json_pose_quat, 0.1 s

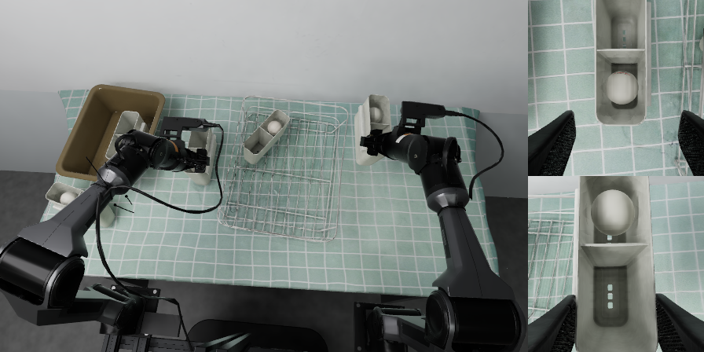R 379 -270 226, 54 11 -83, 1 -99 -13, 52. L 342 183 155, 39 -8 -92, -6 -100 6, 73. Camera -16 -29 908, 40 3 -92, 6 -100 0
{"right": {"position": [0.379, -0.270, 0.226], "rotation": [0.063, -0.957, 0.014, -0.283], "gripper": 0.052}, "left": {"position": [0.342, 0.183, 0.155], "rotation": [0.034, 0.979, -0.023, 0.198], "gripper": 0.073}}

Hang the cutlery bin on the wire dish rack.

{"right": {"position": [0.389, -0.280, 0.194], "rotation": [0.053, -0.958, 0.043, -0.280], "gripper": 0.036}, "left": {"position": [0.347, 0.187, 0.154], "rotation": [0.030, 0.979, -0.020, 0.202]}}
